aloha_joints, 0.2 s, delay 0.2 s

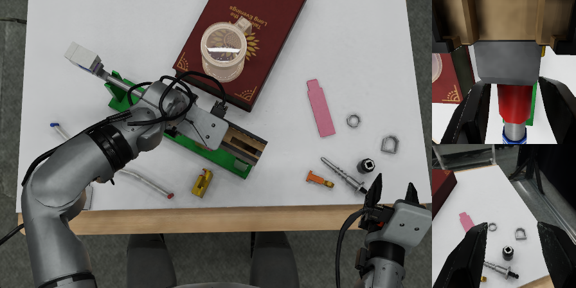R joints 53 -52 -5 -50 54 -3 -41, 187 -284 212, 88 -33 -34, -35 -94 0, 44. L joints -80 31 -87 22 -4 18 -60, 329 36 113, 9 -13 -99, -84 52 -14, 42. Camera 125 -11 952, 18 -1 -98, -4 -100 0
[-1.392, 0.538, -1.525, 0.381, -0.077, 0.313, -1.050, 0.51, 0.932, -0.899, -0.087, -0.881, 0.940, -0.056, -0.710, 0.54]

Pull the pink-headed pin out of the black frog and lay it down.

[-1.426, 0.578, -1.517, 0.314, -0.097, 0.349, -1.082, 0.51, 0.932, -0.899, -0.087, -0.881, 0.940, -0.056, -0.710, 0.54]
